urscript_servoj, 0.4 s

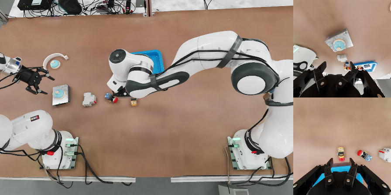R joints 40 39 34 -90 -24 121 -100, 261 114 123, 0 -1 -100, -2 100 -1, 64. L joints 26 -11 3 -152 -27 112 -29, 298 575 152, -15 -58 -80, 97 -25 0, 88. Camera -144 -28 1029, 38 5 -92, 0 -100 -6
servoj([0.6937, 0.6855, 0.5922, -1.5735, -0.4264, 2.1184, -1.7376]) # right
rq_move(68) # right
servoj([0.4496, -0.1862, 0.0482, -2.6609, -0.4783, 1.9525, -0.5101]) # left
rq_move(0) # left

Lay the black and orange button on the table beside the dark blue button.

halt
